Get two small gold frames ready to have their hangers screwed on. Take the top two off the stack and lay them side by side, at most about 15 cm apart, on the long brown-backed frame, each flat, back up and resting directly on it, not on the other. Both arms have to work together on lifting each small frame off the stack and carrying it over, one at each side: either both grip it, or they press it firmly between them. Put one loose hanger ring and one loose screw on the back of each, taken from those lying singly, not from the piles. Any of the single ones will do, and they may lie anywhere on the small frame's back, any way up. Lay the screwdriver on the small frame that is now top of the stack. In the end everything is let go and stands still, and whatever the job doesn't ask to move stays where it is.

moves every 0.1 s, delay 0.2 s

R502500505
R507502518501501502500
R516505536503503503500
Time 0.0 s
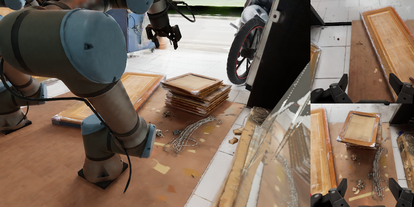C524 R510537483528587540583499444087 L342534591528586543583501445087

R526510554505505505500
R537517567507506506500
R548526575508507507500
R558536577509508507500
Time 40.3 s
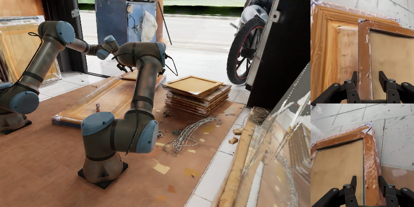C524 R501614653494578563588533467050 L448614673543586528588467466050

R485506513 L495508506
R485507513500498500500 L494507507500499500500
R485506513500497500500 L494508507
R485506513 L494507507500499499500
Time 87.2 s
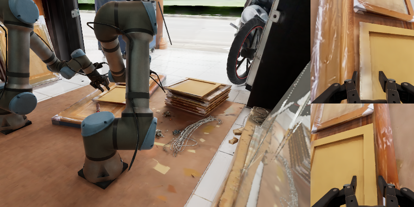C524 R468625579483585549590534472050 L413625595543586528588466467049

R502481500 L500481502
R502481500 L500481501
R501488500 L500487501
R501494500 L500493501
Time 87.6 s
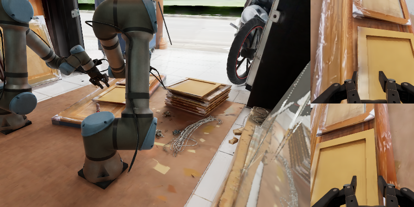C524 R468618579483585549590534472050 L413618595543586528588466467049

L500498502
L500498502
hold
hold
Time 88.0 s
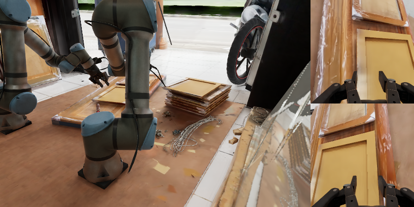C524 R468617579483585549590534472050 L413617596544585528588466467049

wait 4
L496498502
L486491510501500502500
L471481520503502504500
L456471529504503506500
L442463533505505507500
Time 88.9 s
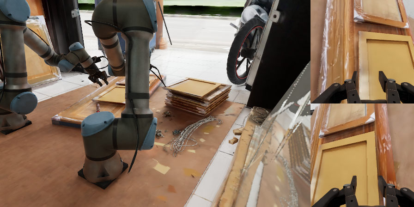C524 R469616579483585549590534472050 L410614598543586529588467466049

L431457532505505508500
L422454527506506509500
L418452519505506510500
L418453510505507510500
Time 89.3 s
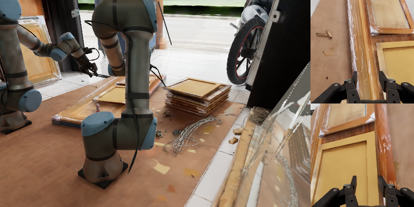C524 R469616579483585549590534472050 L385599611536588533589480458049

L421455502504506510500
L428460494503506509500
L437465489502505508500
L449472486502505507500
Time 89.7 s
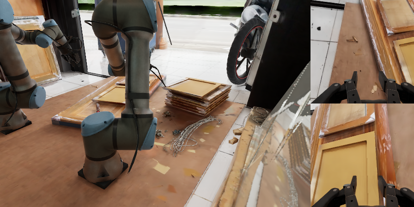C524 R469616579483585549590534472050 L359584614528589535587491451049

L463479487501504505500
L478487491501503503500
L491495496
L498499499
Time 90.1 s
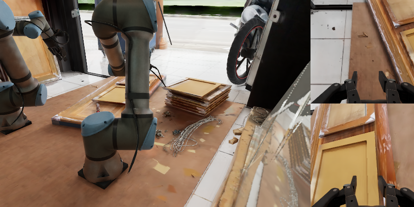C524 R469616579483585549590534472050 L341574609523591535584500446049

hold
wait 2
R504499495499501499500
R514497480495502498500
R527494459491504497500
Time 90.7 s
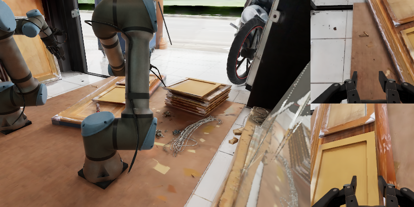C524 R469616579483585549590534472050 L340573609523591536584500445049

R538491436486506496500
R544490417483507495500
R546490401481508494500
R544492391480507494500
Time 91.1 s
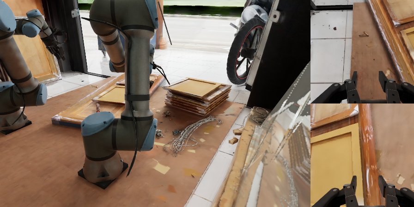C524 R478614562489591539589527463050 L340573609523591536584500445049

R538493387480507495500
R530495391481506496500
R522496403484505497500
R515498422487504498500
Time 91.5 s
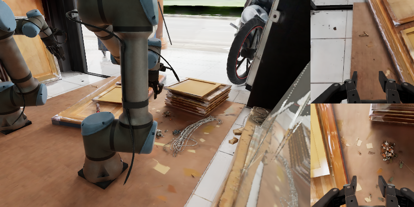C524 R492611522497599515586510450050 L340573609523591536584500445049

R508499450492502499500
R503500478496501499500
R501501495
hold
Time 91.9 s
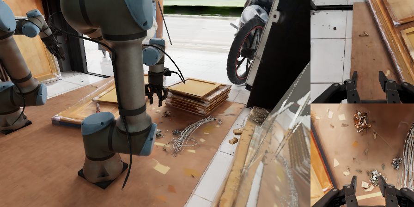C524 R497610496500600500584501446050 L340573609523591536584500445049

hold
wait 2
R501503503500502500500
R503510508500508500500
R507520514500516500500
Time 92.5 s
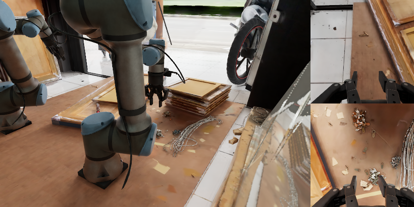C524 R497611496500600500584500445050 L340573609523591536584500445049

R510529519500523500500
R511536521500526500500
R511539520500527500500
R511537517500525500500
